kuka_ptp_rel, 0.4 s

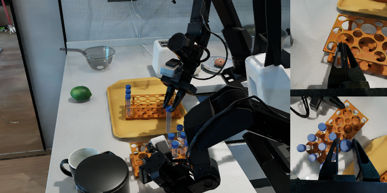R joints 49 114 -66 -13 -10 -8, 347 23 186, 45 48 -75, 73 -69 0, 21. L joints -9 140 -53 -69 -52 34, 430 120 67, 38 -88 -30, -92 -39 -4, 0. Camera 491 745 658, -8 -85 -51, -100 10 0

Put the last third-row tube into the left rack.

R: PTP_REL {A1 0.01, A2 1.20, A3 0.62, A4 -1.82, A5 -0.01, A6 0.01}
R: GRIP(10.0)
L: PTP_REL {A1 -0.04, A2 0.10, A3 0.14, A4 -0.50, A5 0.09, A6 0.17}
